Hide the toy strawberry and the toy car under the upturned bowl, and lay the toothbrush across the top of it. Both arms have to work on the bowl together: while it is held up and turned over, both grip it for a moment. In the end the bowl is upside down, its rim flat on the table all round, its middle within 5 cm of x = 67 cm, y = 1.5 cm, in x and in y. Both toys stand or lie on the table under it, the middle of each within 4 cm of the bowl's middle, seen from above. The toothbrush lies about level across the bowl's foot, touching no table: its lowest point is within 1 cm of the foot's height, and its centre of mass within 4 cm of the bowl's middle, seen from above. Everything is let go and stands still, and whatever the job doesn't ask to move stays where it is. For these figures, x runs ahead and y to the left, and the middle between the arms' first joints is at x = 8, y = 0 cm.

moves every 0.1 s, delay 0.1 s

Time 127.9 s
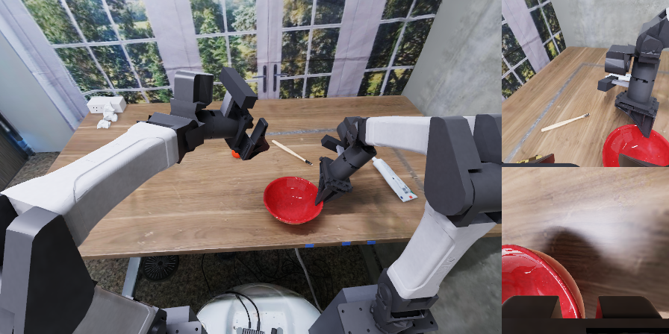C546 R546638351457590506590544498005 L506595365579534551548516414074

R490447522537474495495
R491458524539472494495
R493464529541472493495
R492463535544472493495
R491462537546471493495
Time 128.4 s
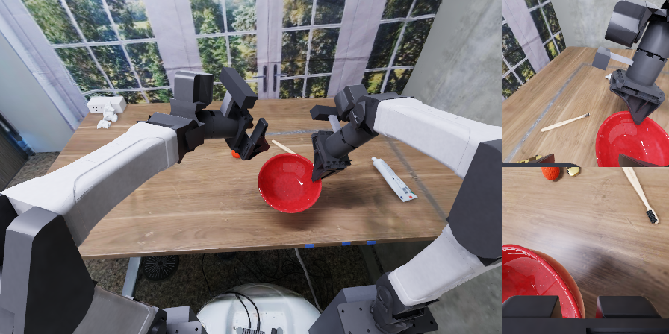C546 R542623358457584531585528544005 L506595365579534551548516414074

R491462536546471493495
R491462536546471493495
R490461537547470493495
R488458537548470493495
R485455536549468493495
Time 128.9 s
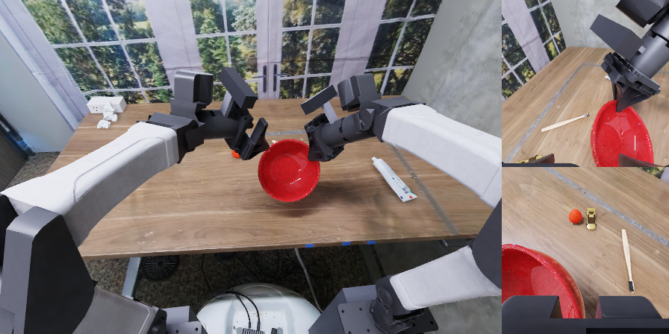C546 R540615369449568553566490575005 L506595365579534551548516414074

R483452534550468493495
R482449534551467494495
R483447533551467494495
R484445532552467494495
R485445531552467494495
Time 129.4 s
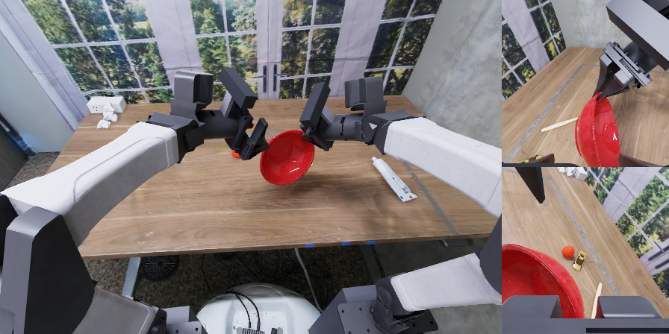C546 R535604380433543560534446577005 L506595365579534551548516414074

R483449529551467493495
R484457524546470493495
R485461518541473494495
R488460513535478496495
R490460509531482498495
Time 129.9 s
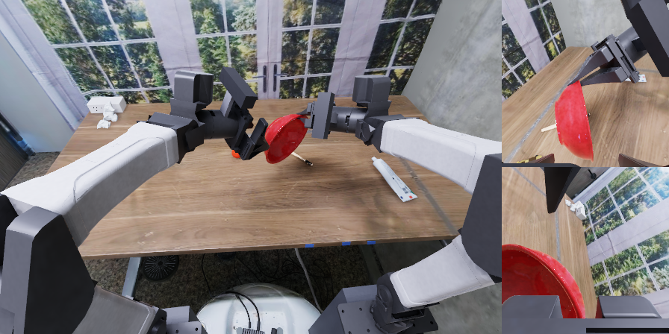C546 R531598390417525550508416554005 L506595365579534551548516414074

R493462506524487499495
R495466503519491500495
R497471502514494500495
R499475501511496501495
R500478502510497501495
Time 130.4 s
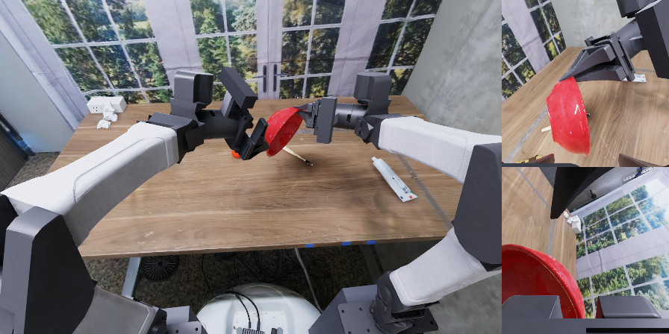C546 R530593391413519545503410543005 L506595365579534551548516414074

R500479502509497501495
R500481502508498500495
R500486501506499500495
R500493500
hold
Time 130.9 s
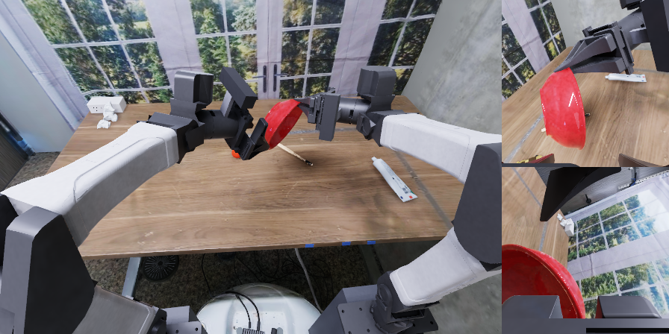C546 R529588392412515545502407535005 L506595365579534551548516414074

hold
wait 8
L503501509499502500500
L505501518499503500500
L509503524499504500500
L512506522499504500500
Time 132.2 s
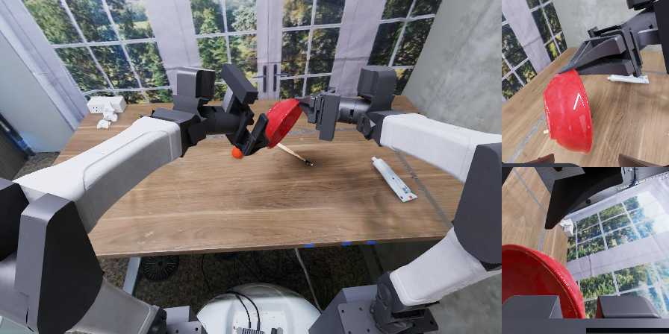C546 R529588392412515545502406535005 L507595371579534551548516414074

L515507517499504500500
R500502499 L517505516500503500500
R500502499 L516502514
R500503499 L515501512
R500503499 L513500509
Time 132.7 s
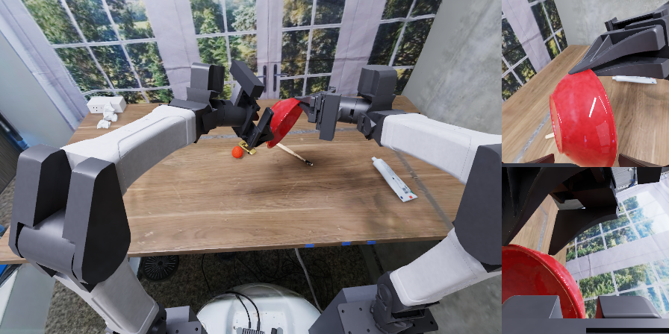C546 R530587392412515545502406535005 L511599378580535549547515413074

R500504500 L511500508
R500503500 L509500504
R499503499 L507500502
R499502499 L505499501
R499502499 L504499500
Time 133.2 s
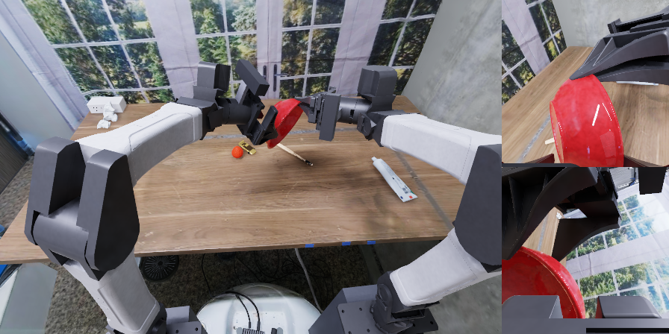C546 R530588392412515546502406535005 L513599380580535548546515413074

L504499500
L504499500
L503499501
L502499501
hold
hold
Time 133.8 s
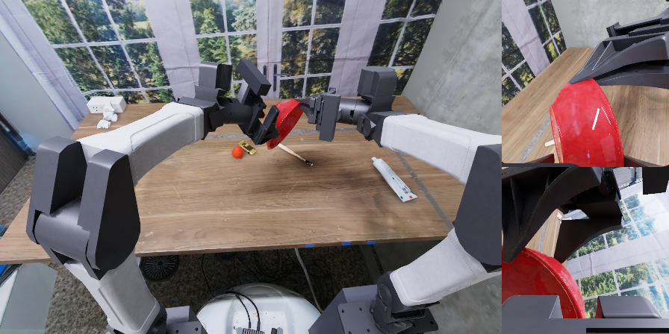C546 R530588392412515545502407536005 L514599380581534548546516413074

hold
hold
L500500500500500500460
L500500499500500500460
L498499501500499500460
L499499500500500500460
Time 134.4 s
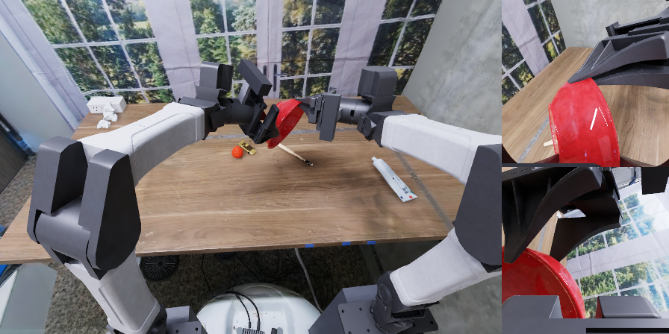C546 R530588392412515546503407536005 L514599380581534548546515412061

L499499500500500500460
L500499500500500500460
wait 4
R500500499500499500525
R500500499500499500525
R503499498500499500522
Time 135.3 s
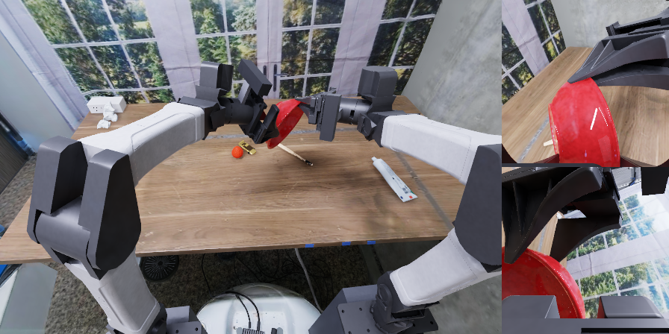C546 R529588391411515544502407536030 L514599380580534548546515413061

R507500500
R525506496494506500500
R543511492489511501500
R539527500478517503500
R526542510469521505500
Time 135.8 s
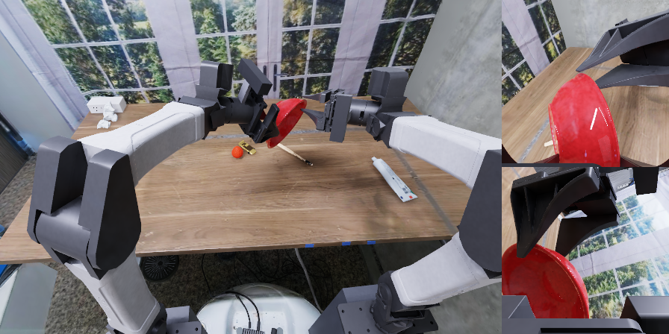C546 R539588389414516548506409540030 L514599380580534548546515413061

R512557519461524507500 L493508504506500508490
R509567524457528507500 L486515509511500516490
R512568528455530507500 L476524515517499526490
R514562529457532506500 L470531518520499533490
R516556529458533506500 L466536520523499538490
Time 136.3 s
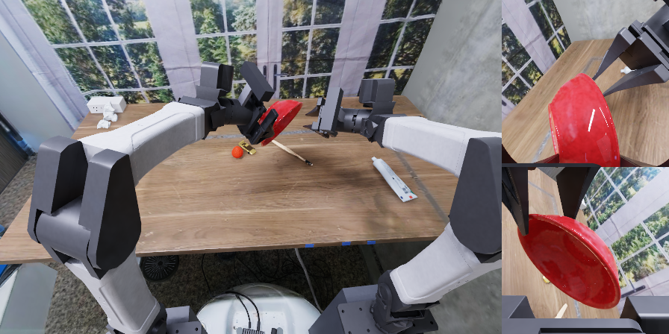C546 R540609395424535556526438574030 L509602384573540555543535417061

R515557527459533505500 L464540520523499540490
R515559524458532505500 L464544519523499542490
R514561521458532505500 L463543520524499542490
R513555515462528504500 L464537522526499541490
R512548510467525503500 L465530524527499540490
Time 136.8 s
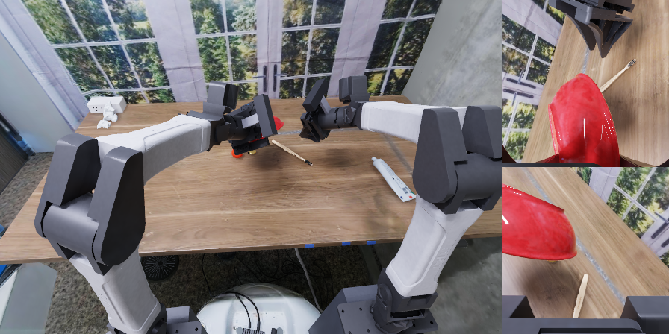C546 R543628406439556556555479581030 L497617391550555567517569430061

R510538505474520501500 L470519523526499535490
R509530504479517500500 L475511521524500530490
R508521502486513499500 L481504517520500523490
R507515502491509498500 L486500513517500518490
R506512501494507498500 L491497509512500512490
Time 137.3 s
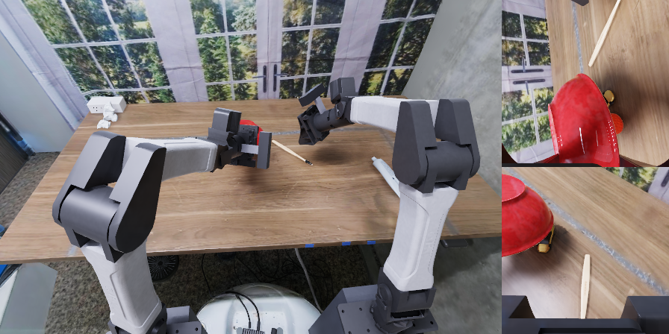C546 R544636407444566550566499575030 L488625397532553579490584447061

R506510503496506497500 L495497504508500507490
R506510504497506497500 L497499501505500504490
R506510505497505497500 L498501499503500503490
R505508504498504497500 L499504498502500502490
R503506502498503498500 L499505497
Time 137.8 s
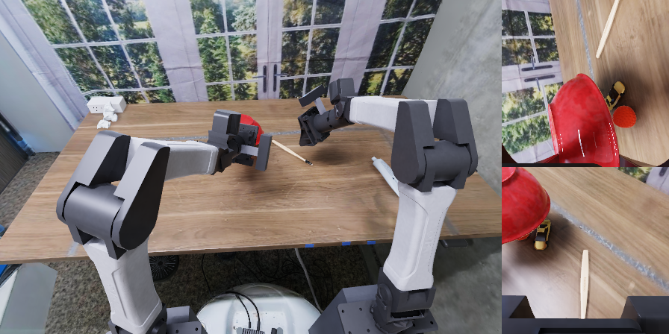C546 R545638407447568551569500572030 L487623399529549582486587453061

R501502500 L499505497
L500502498
hold
L501498501
hold
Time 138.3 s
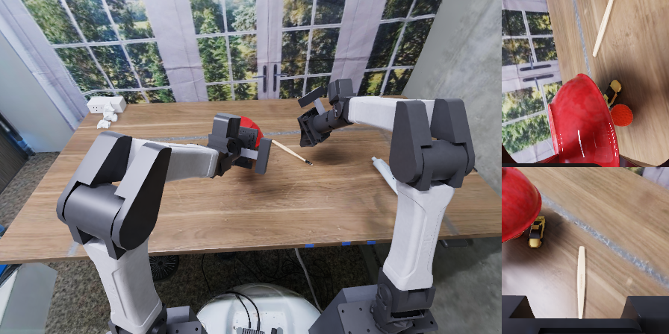C546 R545638407449570551571500571030 L487625398528549582485587453061

hold
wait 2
R490509510 L502509505501501500490
R481519519 L505517510
R477527522 L507528514502501500490
R478530520 L508534516502500500490
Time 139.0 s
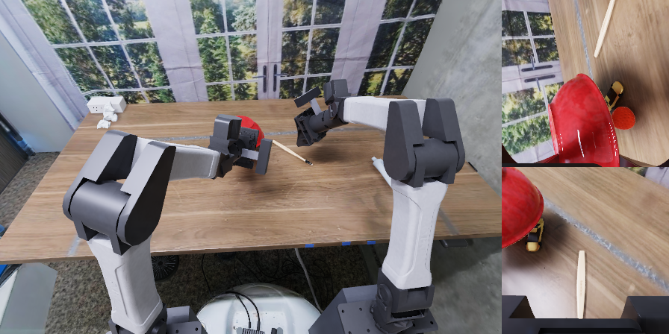C546 R541643411448570549570501572030 L487629400529549583484587454061

R487524517 L508529514504500500490
R493516518504502501500 L506522512505500499490
R497510517506502501500 L504514509505500499490
R498508515506502501500 L502512506505500499490
R498508512505501500500 L500512504504500499490
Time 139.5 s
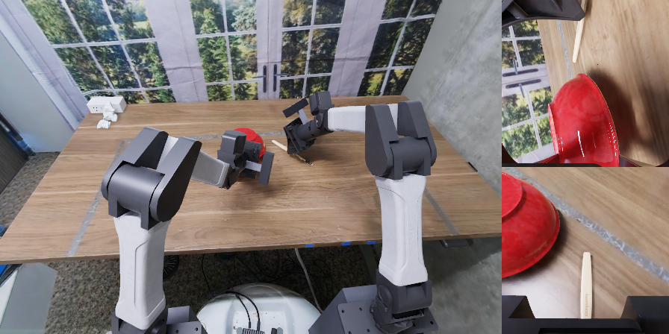C546 R537653414448571548570502572030 L490642404529548583484588455061

R497509509503501500500 L500514502
R498508506 L500513501
R499504505 L500511501
R500501505 L500506501
R500501504 L500502501
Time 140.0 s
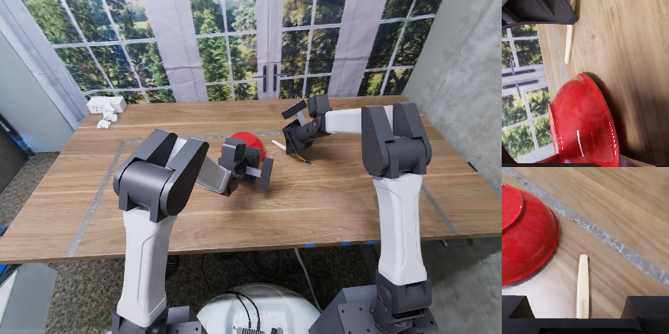C546 R536655416449570549570501571030 L490647404529546584484589457061

R500501504
R500501504
R500501503 L499502500
L499502500
L499503500
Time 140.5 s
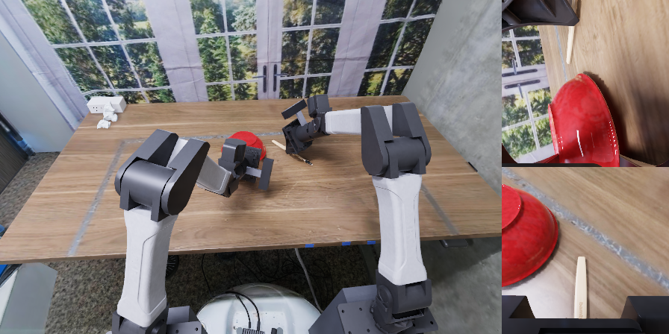C546 R536655417449569551570500571030 L490646404529545584484589458061

L499503500
L499503500
R500501498
R500501498
R500501498
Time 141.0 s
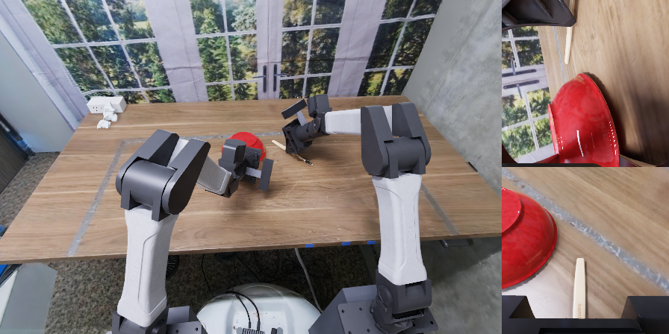C546 R536655417449569551570500571030 L490647404529546584484589457061

R500501498
R500502498
R500501498500500500470 L500498501500500500514
R500501499500500500470 L501495502500500500514
R500500499500500500484 L501495502500500500514
R501500499500500500490 L501497501
R501496499500500500490 L499499496
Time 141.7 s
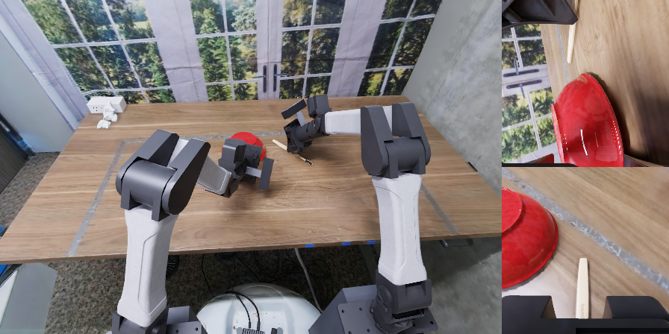C546 R536655417449569551570500571011 L490646404529544585484590459074

R501492499500500500490 L497500491
R500473499 L494500485
R499453498 L492499480
R484438498 L486494474497497498500
R468425499 L481488471496494495500
